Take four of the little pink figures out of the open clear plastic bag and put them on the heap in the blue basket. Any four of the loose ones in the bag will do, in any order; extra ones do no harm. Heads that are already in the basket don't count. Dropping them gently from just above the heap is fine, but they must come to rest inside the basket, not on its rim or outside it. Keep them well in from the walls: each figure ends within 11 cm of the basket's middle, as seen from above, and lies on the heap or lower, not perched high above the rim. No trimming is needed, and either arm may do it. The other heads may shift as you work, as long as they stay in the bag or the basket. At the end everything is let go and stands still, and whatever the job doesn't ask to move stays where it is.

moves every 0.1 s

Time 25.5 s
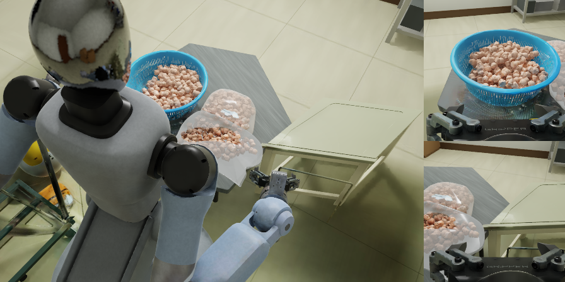C556 R557767401518559579598499479104e480725276 L410768475556559559573499432104e351727343

L511502501499501502488
L522504502497502503488
L541503501494504506479e437479555
L550505501492505510485e389435616
L558512489488510515479e396416671
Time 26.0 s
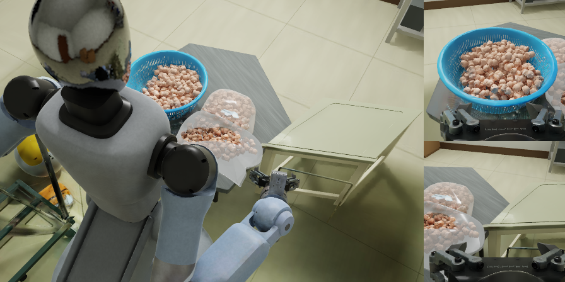C556 R557767401518559579598499479104e480725276 L424768479553566554572499431079e333721366

L560519484484511519485e437412711
L560522480483511523479e487436713
L554522481483511526485e531449702
L542523484486509529479e559461675
L535524489487507532486e580458664
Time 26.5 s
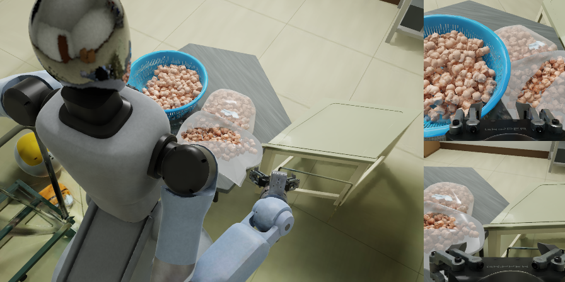C556 R557767401518559579598499479104e480725276 L456771470554578532562488422049e328710425

L532525490491505531479e588466646
L533524491496505530485e595473630
L526521494500505527491e588471608
L519516498503505522500e576470585
L508508505505504516500e549473553
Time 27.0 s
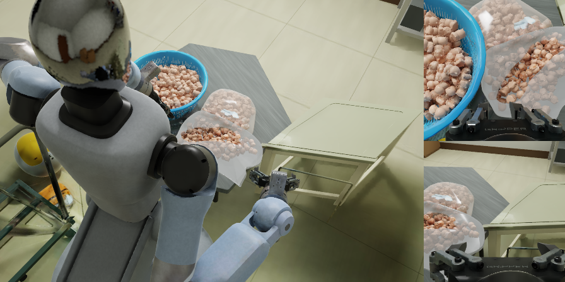C556 R557767401518559579598499479104e480725276 L469778463535591523560497420032e352708460

L502500508504502506500e519486519
L499500504
hold
hold
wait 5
L509503500
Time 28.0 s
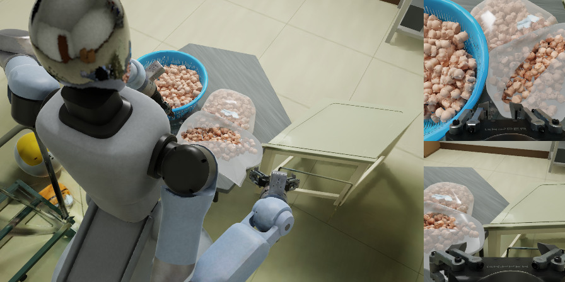C556 R557767401518559579598499479104e480725276 L470779465533591525560500420032e359705465

L518506499
L536518498497495503500
L547529498495489505500e573514525
L554535498494486506500e583512521
L551538503494485508500
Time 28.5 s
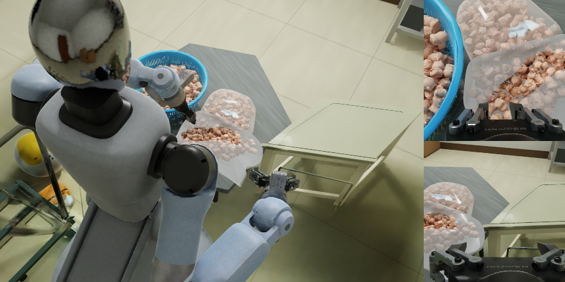C556 R557767401518559579598499479104e480725276 L488789464524594523570499429032e383712472

L544536502495488506500
L534534501496491504500
L518526500498496503500e531498501
L510519499e519490504
L503508503
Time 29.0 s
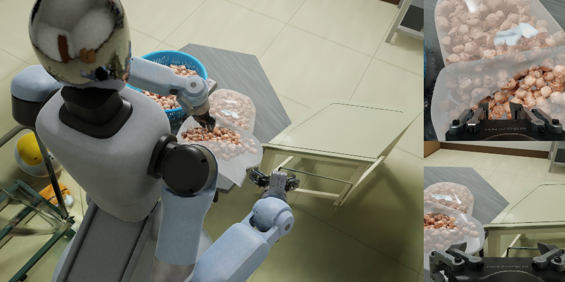C556 R557767401518559579598499479104e480725276 L503804464515597520579500438032e406716472

L501502500
hold
hold
L501500498
L501500498
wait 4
L502506500
L503511500
L502517501
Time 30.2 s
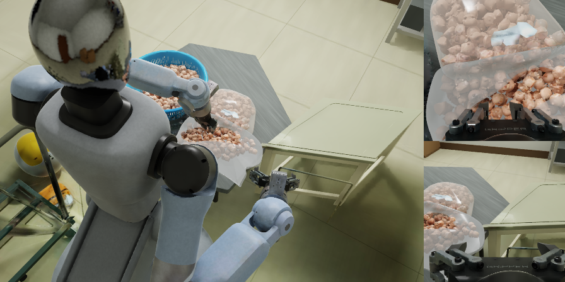C556 R557767401518559579598499479104e480725276 L505806464516597520579500438032e407716472

L501520502e506500500
L500519502e506499500
L501515505
L502511505
L500510502
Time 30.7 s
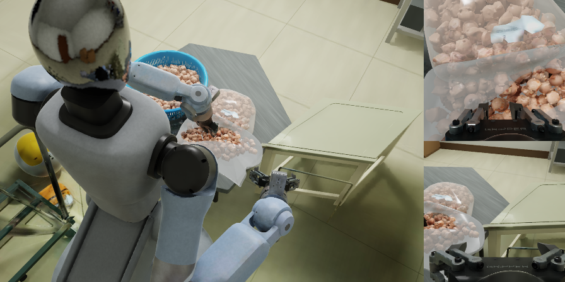C556 R557767401518559579598499479104e480725276 L506814466515597520579500438032e410717471

L499507500
L500505500
L500504500500500500476
L499503499500500500476
L499502499499500500484
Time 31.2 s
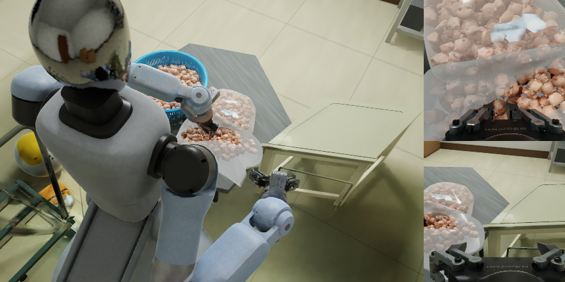C556 R557767401518559579598499479104e480725276 L506815466516597520579500438020e410717471

L499502499499500500488e502497502
L498502500500500501488e502497502
L498502501500500501488
L498502500
L498502500
L498502500
L498502500
L498502500
L498502500
L498502500
L498502500
L498502500
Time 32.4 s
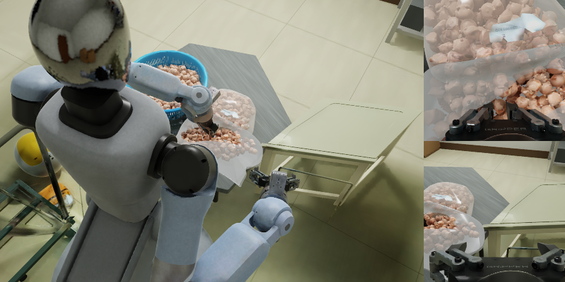C556 R557767401518559579598499479104e480725276 L506815466516597520579500438020e410716471

L498494500
L498487500
L498472503
L500459504
L494447510502501498490
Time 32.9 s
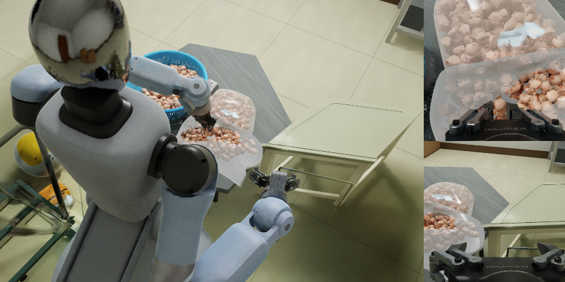C556 R557767401518559579598499479104e480725276 L503805467514597519579501439020e406711474

L488441514502502497490
L477444522502502497490
L470450527502502498490
L461462532502502498490e451460506
L458470536502502497490e447462501
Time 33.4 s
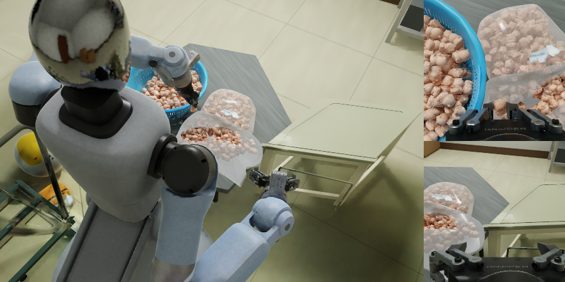C556 R557767401518559579598499479104e480725276 L487782479518596521577499436020e386696478

L453482538502502499490
L455490536
L462498530502501499490
L469502526
L480504515e483488494
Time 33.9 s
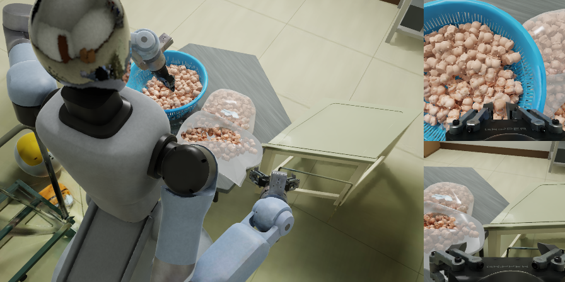C556 R557767401518559579598499479104e480725276 L467780495519596522575500434020e365689473

L486504511e492487498
L495500508
L499498504
L502497501
L502497501
L503497501
L502497501
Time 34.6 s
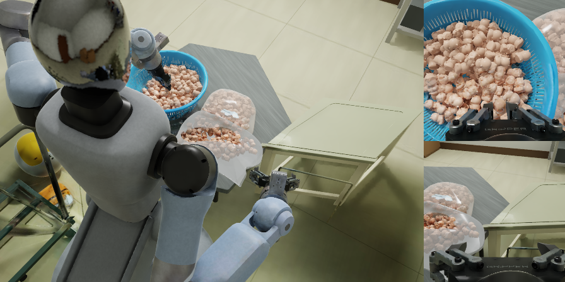C556 R557767401518559579598499479104e480725276 L464781497519595523576500435020e362686472

L502498500
hold
hold
L498503509
L494507518
L487518534
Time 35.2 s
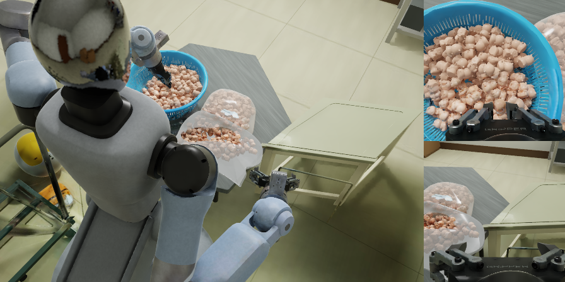C556 R557767401518559579598499479104e480725276 L464783503521595523575500433020e363686472

L483528544e504496502
L482533539e508495505
L485529532
L492522518
L494517508
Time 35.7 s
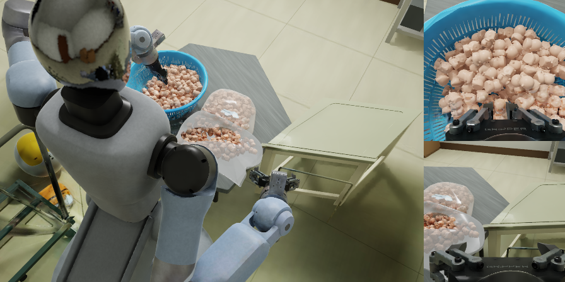C556 R557767401518559579598499479104e480725276 L458795517520595523575500434020e365686473

L498510501499499501519e509489505
L498505500499499501519e509483506
L498500503501500500515
L498500502
L498501501
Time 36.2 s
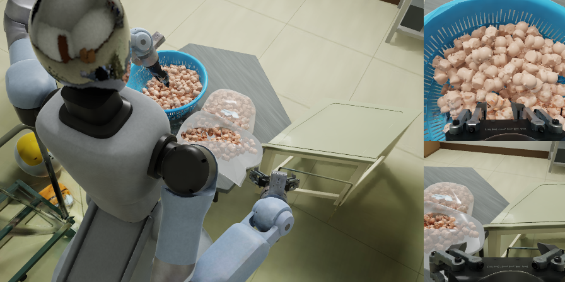C556 R557767401518559579598499479104e480725276 L458797517520595523576500435038e367683475

hold
hold
L502492498
L504483496
L520474483500503500500
L533471472500506500500e517479507
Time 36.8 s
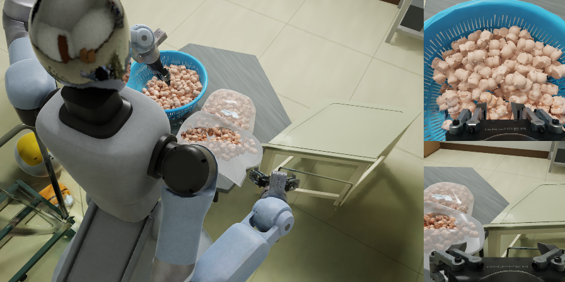C556 R557767401518559579598499479104e480725276 L462791513519596522575500434038e369680475

L546475461500512500500e528479511
L546481460500516501500
L547489456499518501493
L549492456499519501494
L550496455499520501495e547489508
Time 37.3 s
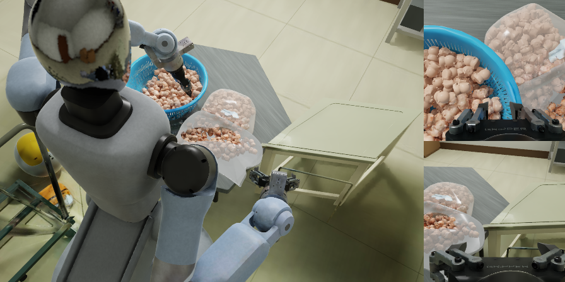C556 R557767401518559579598499479104e480725276 L487784491523596514552500414033e387675480

L549499457500520501500e550488506
L546506460501519502500
L546511459500518501500
L543520460499515501500
L540527463499513501500e555505493
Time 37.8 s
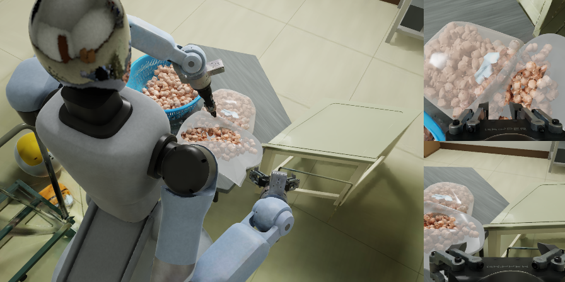C556 R557767401518559579598499479104e480725276 L511789469525597506522500402032e412674481

L528533473499508501500e547507492
L518534484500504501500
L507529494
L503522495e517503495
L501511500e511496497
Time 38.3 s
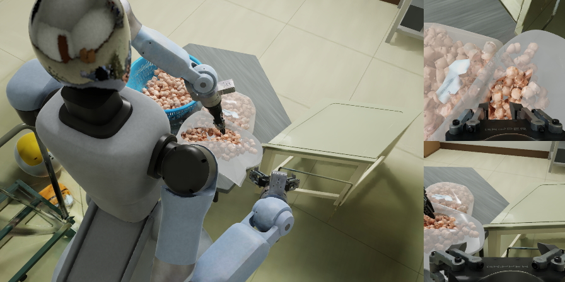C556 R557767401518559579598499479104e480725276 L518802462525597503516499401032e426678478

L500503502
L501499502
hold
hold
L500506499
L500512498
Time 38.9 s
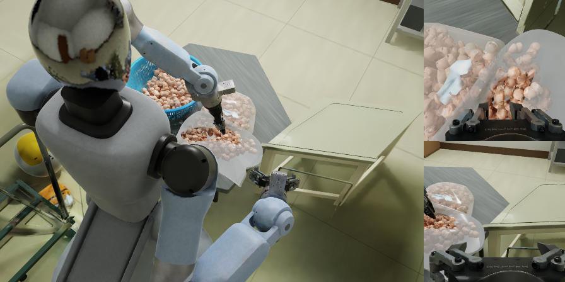C556 R557767401518559579598499479104e480725276 L518803463525597504516500401032e428678477

L501519497
L503521497e513508495
L503519499e513507495
L502517501
L502514501
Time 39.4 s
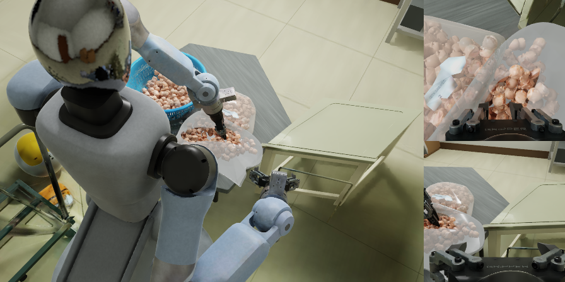C556 R557767401518559579598499479104e480725276 L519812462525597504516500401032e432682476

L502512499
L503507501
L502504502
L502503503501500500476
L502502503501500500476
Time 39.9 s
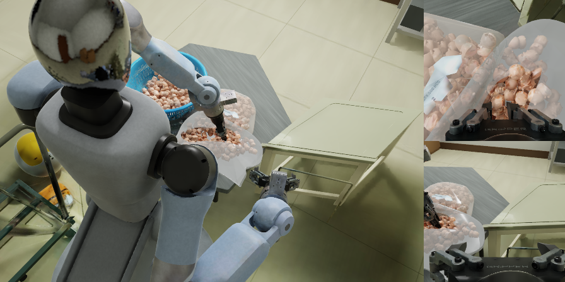C556 R557767401518559579598499479104e480725276 L520815462524597504516500401022e433684475

L501502501500500500485
L500501500500500500488
L500501500500500500488
L500501500500500500488
hold
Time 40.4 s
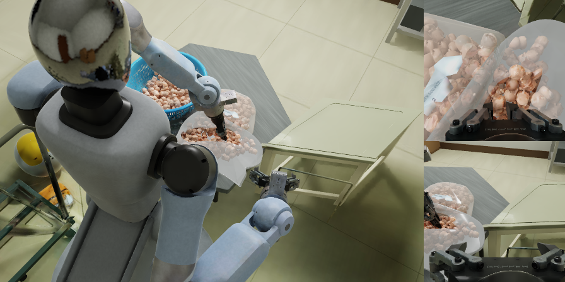C556 R557767401518559579598499479104e480725276 L520815462524597504516500401021e433684475

L500492500
L500484500
L498468503500499500490
L495457506500497499490
L487447515501494498490
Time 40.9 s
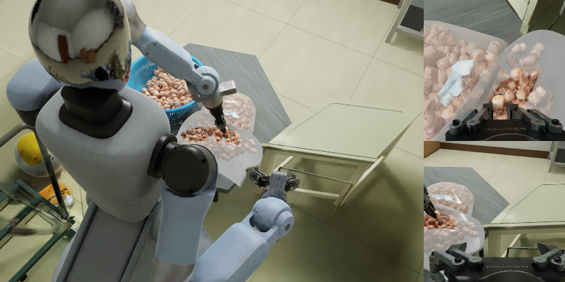C556 R557767401518559579598499479104e480725276 L518802465524597505520500402021e427676477

L479443520501491499490
L469449529501488499490
L464457534500487498490
L456471540500485498490
L454480543501485499490e457474498
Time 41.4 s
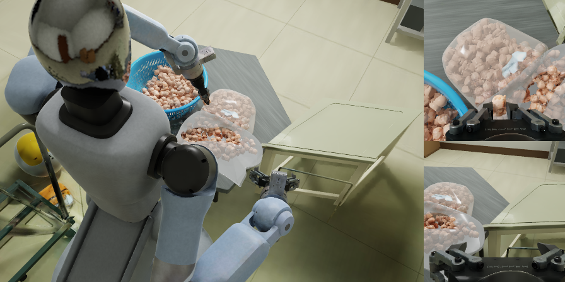C556 R557767401518559579598499479104e480725276 L500781483525596512543500410021e405661480

L451491544501485499490e461480496
L451495547501485499490
L449505545500485499490
L452510544500486499490
L457516540500489499490
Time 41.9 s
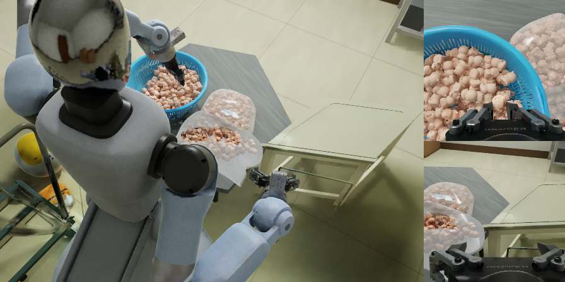C556 R557767401518559579598499479104e480725276 L475782506523596519564500423021e386658478

L462521536500491499490
L470524526500495500490
L477523519e500505501
L488518509e506500502
L493513506
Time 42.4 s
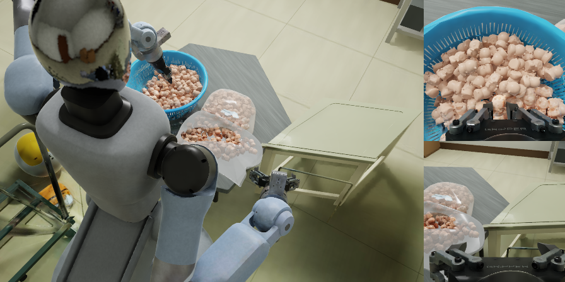C556 R557767401518559579598499479104e480725276 L464792517522595521569500427021e382661478

L499506502500500500518
L499504500499499500518
L501502499500500500514e507495500
L501501499500500500505e506495500
hold
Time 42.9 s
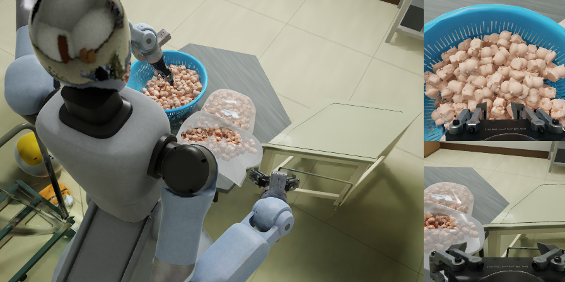C556 R557767401518559579598499479104e480725276 L463794517521595521569501427037e384661478

hold
hold
L503491495
L506483491
L520478475
L531477460
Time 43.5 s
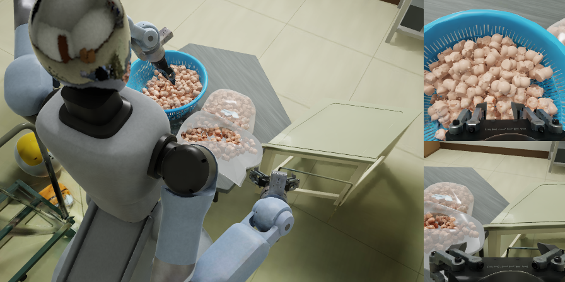C556 R557767401518559579598499479104e480725276 L467787511520596521570501429038e385658478

L541482446499501500500
L542487443499500501500
L542494442498500501493
L542498442498500501493
L540505443499500501495e535526506
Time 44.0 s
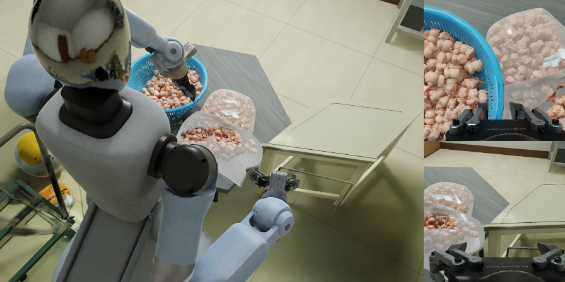C556 R557767401518559579598499479104e480725276 L488783483518596521572501430032e403657479

L541509442499501501500e535538506
L539520441497500500500
L539526445498500500500
L526533461e529554497
L518536473e513562497
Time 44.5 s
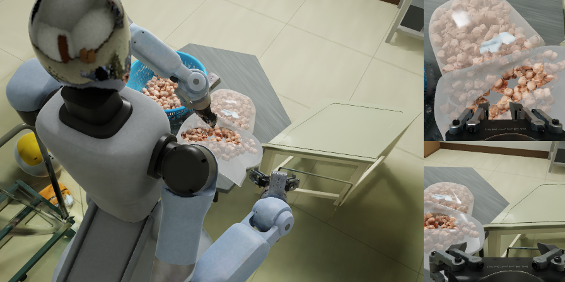C556 R557767401518559579598499479104e480725276 L505792461518596520571502430032e421675479

L507533483497498500500
L504523491
L502511499e499517498
L500505499e497513499
L500502498
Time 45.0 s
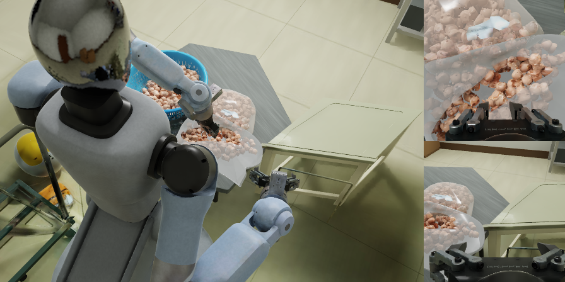C556 R557767401518559579598499479104e480725276 L507802456517597518572500431032e421689478

hold
L500500501
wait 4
L500506500
L499512501
L500518501
L502520501e498524496
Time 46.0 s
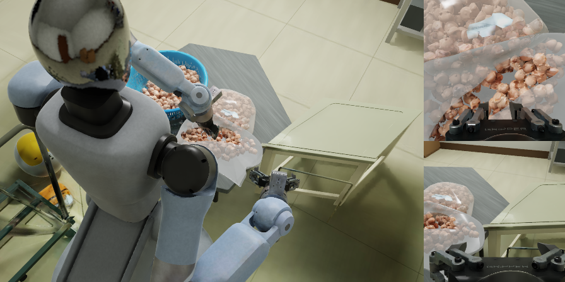C556 R557767401518559579598499479104e480725276 L507806457517597518572500431032e421691478

L502519501e497526495
L501517500
L502513501
L503510501
L502507499e498514497
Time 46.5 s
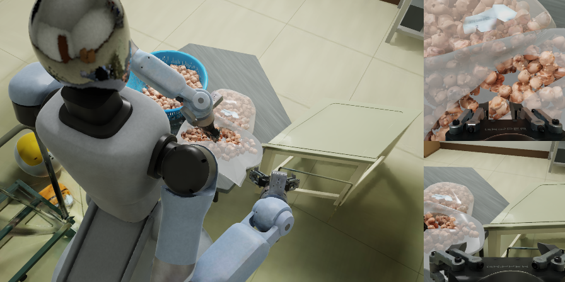C556 R557767401518559579598499479104e480725276 L508813459517597518572500431032e421699476

L501504499e496514497
L500503498499500500476
L501502500500500500476
L501501500500500500479
L500501499500500500480
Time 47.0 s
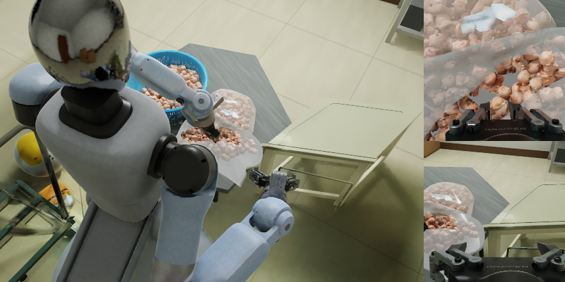C556 R557767401518559579598499479104e480725276 L509814459517597518572500431028e420702476

L500501499500500500480
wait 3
L499493499
L499484500
L498467504
L498454509e481487507
L491445519e469482509
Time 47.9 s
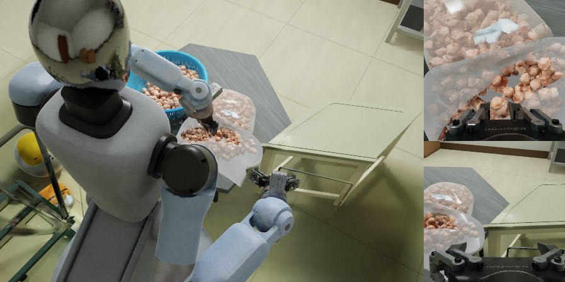C556 R557767401518559579598499479104e480725276 L506801461516597518572501431028e414697478

L484442524500501498490
L475447538502501498490
L470455544502501498490
L463469549501501498490
L462477552
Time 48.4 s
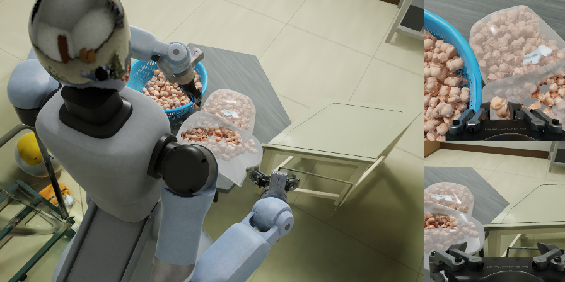C556 R557767401518559579598499479104e480725276 L490781481519597518570500429028e391684480

L459488554502501499490
L459495555
L457504554501500499490
L458508555
L460515548501499499490
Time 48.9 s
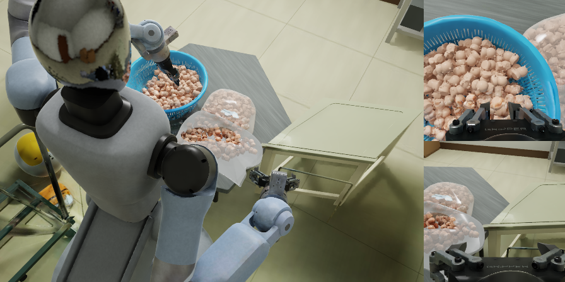C556 R557767401518559579598499479104e480725276 L469783508522596520568500427028e371681476

L464518545
L473520534e498487500
L479520527e504490502
L489514516
L494510509
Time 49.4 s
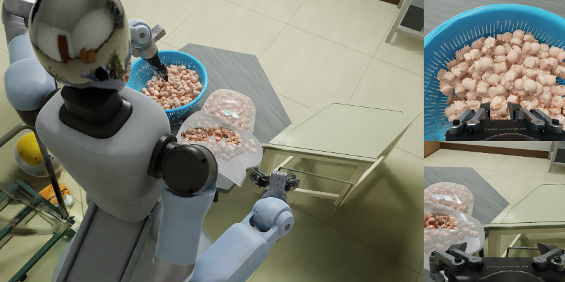C556 R557767401518559579598499479104e480725276 L458793521521596521569500428028e369677475

L501504503500501500517
L501502500500501500517e510485504
L502499501500500500514e509484503
L499497503
L501497502
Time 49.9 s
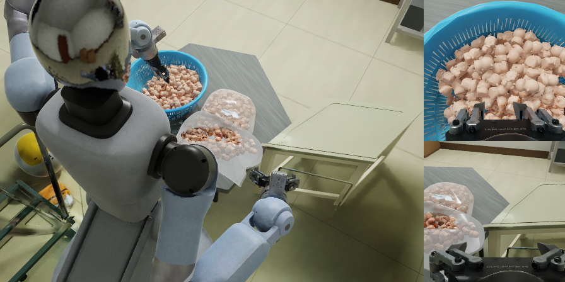C556 R557767401518559579598499479104e480725276 L458794521521596520569500427043e372674476

L501497501
hold
hold
L504491496
L508484491
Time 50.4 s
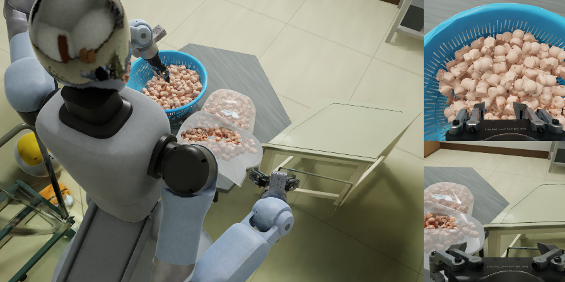C556 R557767401518559579598499479104e480725276 L459792520521596520569500428043e372672476

L523478476500509499500
L535476463500517500500e517476503
L541481457500524500500e525474505
L538486460501528501500
L530494463500528502488
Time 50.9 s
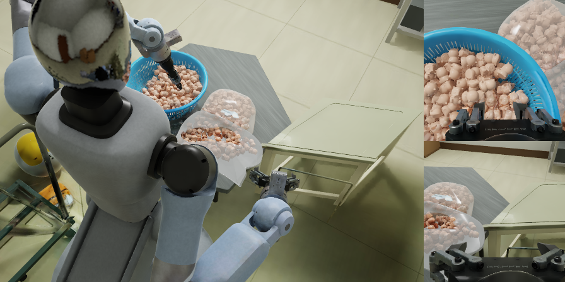C556 R557767401518559579598499479104e480725276 L476783502526596511537501407042e381664478

L531496464500529501488
L529498467500528501491e536480503
L528499468500528501500e541478501
L527501472501528502500
L527504472501528502500
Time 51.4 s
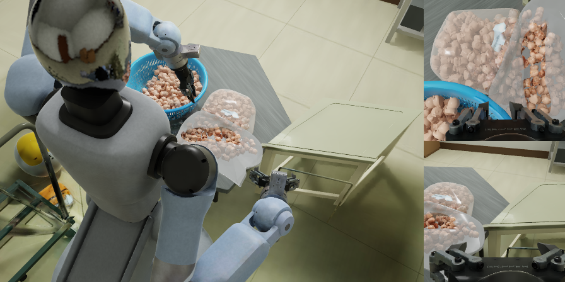C556 R557767401518559579598499479104e480725276 L491783483527596496484500401032e399657479

L529507470501528501500
L530509470501528501500e552491493
L531518467500528501500e555501492
L532524467501528502500
L525533473500519502500
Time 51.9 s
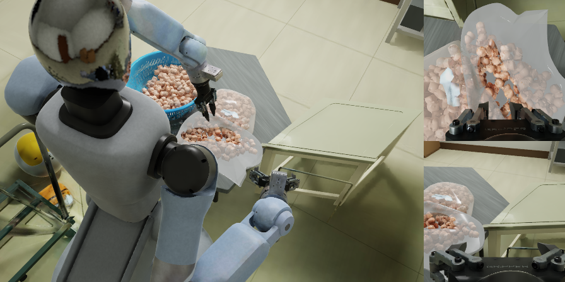C556 R557767401518559579598499479104e480725276 L508791466520597485438500422032e423658476

L520538480500511501500e525538500
L508533492500505500500e506538504
L505523493
L502510498
L502503500
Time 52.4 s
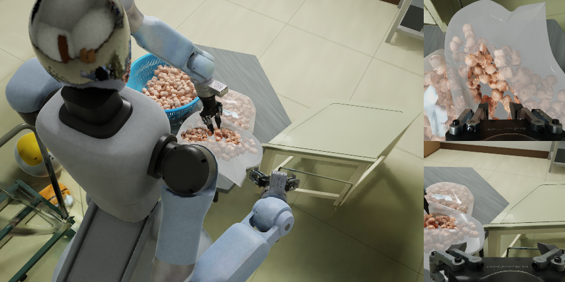C556 R557767401518559579598499479104e480725276 L511803462519597483432500426032e429670476

hold
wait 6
L502506499
L503512499
L503518497
L503520498e499526501
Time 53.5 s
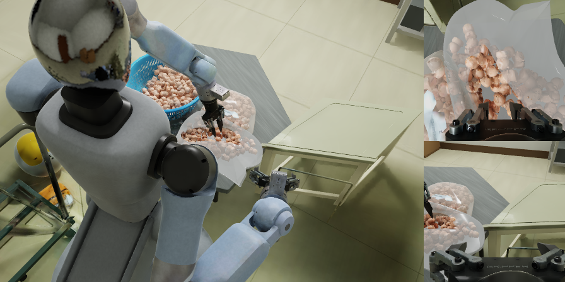C556 R557767401518559579598499479104e480725276 L513807461519597483432501426032e431673476

L502519497e497527501
L502516496
L501513498
L502511499
L501507499e497513500
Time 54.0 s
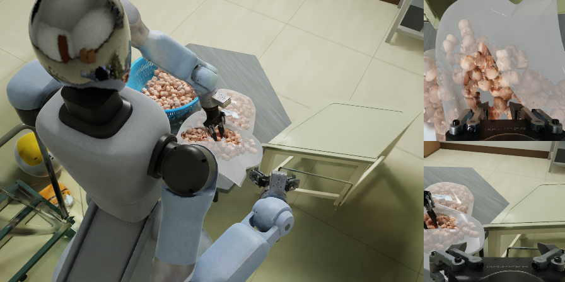C556 R557767401518559579598499479104e480725276 L514815460519597483432500427032e431682476

L500504501e494512501
L500502500500499500476
L499502501500499501476
L499501500500499501484
L499501500500500500488
